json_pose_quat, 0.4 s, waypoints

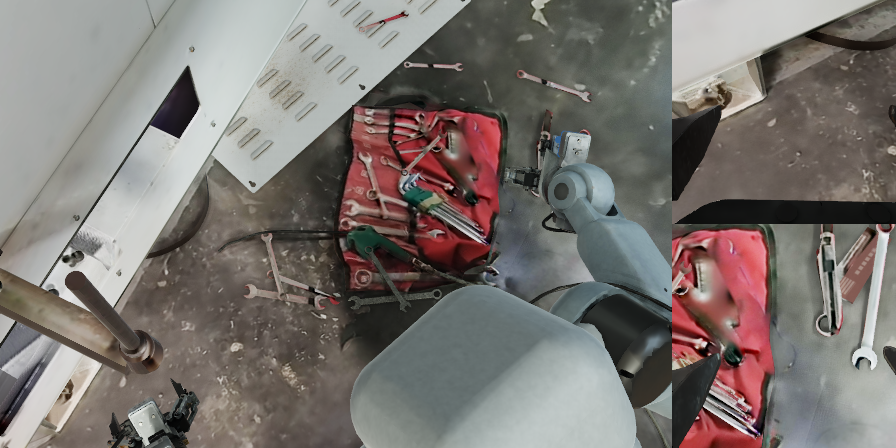R 288 -587 161, 37 -33 -87, -75 -66 -6, 101. L 419 210 242, 80 -12 -59, -15 -99 -1, 101. Camera 28 140 1587, 28 -25 -93, -66 -75 0
{"right": {"position": [0.288, -0.587, 0.161], "rotation": [0.077, 0.877, -0.406, 0.245], "gripper": 0.101}, "left": {"position": [0.419, 0.210, 0.242], "rotation": [0.031, 0.889, -0.070, 0.452], "gripper": 0.101}}

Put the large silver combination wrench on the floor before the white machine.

{"right": {"position": [0.253, -0.697, 0.141], "rotation": [0.111, 0.830, -0.518, 0.172]}}
